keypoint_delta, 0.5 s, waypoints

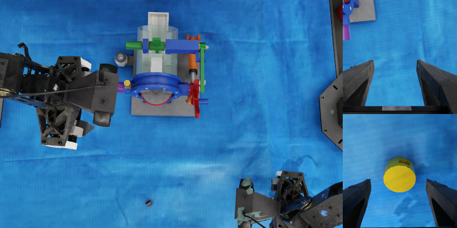R 252 772 -47, 0 100 0, 13 0 99, 54. L -133 617 131, 33 94 -5, -11 -2 -99, 39. Camera 809, 2 98 21, 100 -2 0

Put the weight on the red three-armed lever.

R500521500501501499503499507 L500500500
